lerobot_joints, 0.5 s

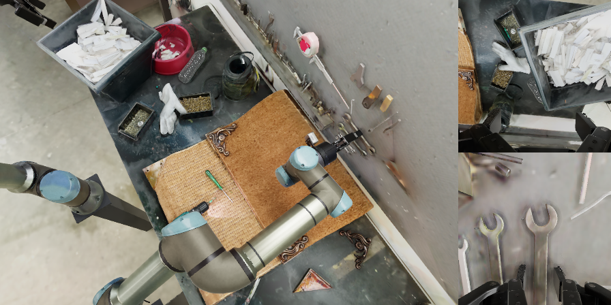R joints 92 -37 38 -1 96 -85, 991 -157 317, 100 -6 0, 0 -8 100, 36. L joints 130 -102 72 -83 -109 36, 312 624 581, 48 -2 -88, -1 100 -3, 88. Camera 392 -245 1210, 19 30 -93, 84 -55 0
{"right_j1.pos": 92.2, "right_j2.pos": -37.0, "right_j3.pos": 38.3, "right_j4.pos": -1.1, "right_j5.pos": 95.8, "right_j6.pos": -84.9, "right_grip.pos": 42, "left_j1.pos": 129.6, "left_j2.pos": -101.8, "left_j3.pos": 72.5, "left_j4.pos": -82.9, "left_j5.pos": -109.0, "left_j6.pos": 36.1, "left_grip.pos": 100}

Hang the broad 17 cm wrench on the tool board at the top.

{"right_j1.pos": 92.2, "right_j2.pos": -37.0, "right_j3.pos": 38.7, "right_j4.pos": -1.7, "right_j5.pos": 95.8, "right_j6.pos": -84.8, "right_grip.pos": 55, "left_j1.pos": 129.6, "left_j2.pos": -101.8, "left_j3.pos": 72.5, "left_j4.pos": -82.9, "left_j5.pos": -109.0, "left_j6.pos": 36.1, "left_grip.pos": 100}
